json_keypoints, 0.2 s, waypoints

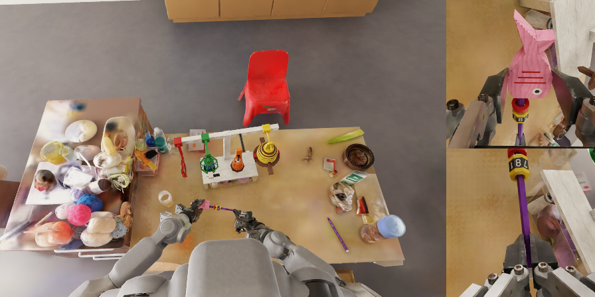R 350 -48 171, 62 49 -61, 76 -21 61, 8. L 382 104 197, 54 -35 -77, 75 -21 62, 42. Camera 32 10 1451, 46 -1 -89, -4 -100 -1
{"right": {"points": [275.8, -106.9, 244.8, 339.9, -45.4, 162.9, 361.0, -51.1, 179.8]}, "left": {"points": [317.3, 145.6, 289.3, 404.8, 97.4, 216.1, 358.3, 110.6, 177.8]}}

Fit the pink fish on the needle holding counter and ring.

{"right": {"points": [275.8, -107.0, 244.7, 342.8, -46.2, 165.2, 358.1, -50.4, 177.5]}, "left": {"points": [316.1, 139.3, 289.1, 387.9, 95.2, 203.1, 372.8, 99.4, 190.7]}}
